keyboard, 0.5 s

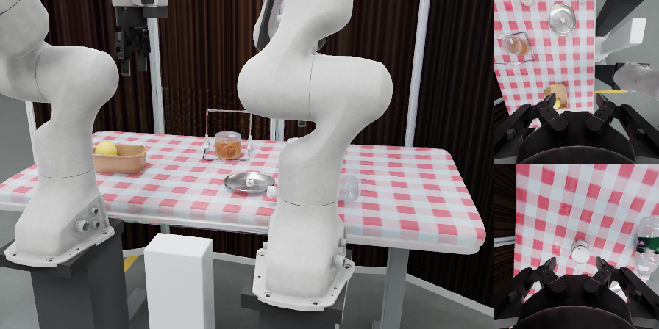R 151 372 1419, 3 100 3, 8 3 -100, 85. L -285 208 1283, -1 100 -4, -26 -4 -97, 85. Camera 518, 0 34 94, 100 0 0

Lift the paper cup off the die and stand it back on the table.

-
